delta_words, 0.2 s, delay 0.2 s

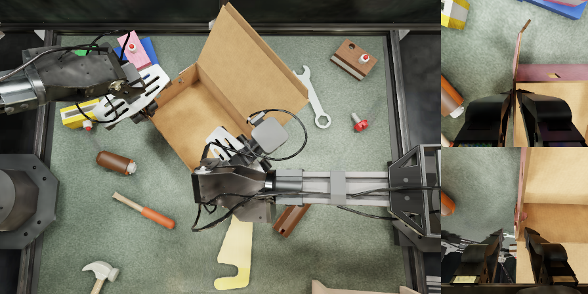R 75 630 101, 46 80 37, -64 2 76, 30. L -162 641 185, 0 100 2, 78 -1 63, 3. Camera 712, 0 98 18, 100 0 0

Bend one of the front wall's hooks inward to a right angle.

R left 11 up 33 near 17 tipnear 2 ccw 13 tipleft 1 open 1 L left 2 down 2 near 2 tipnear 1 close 3
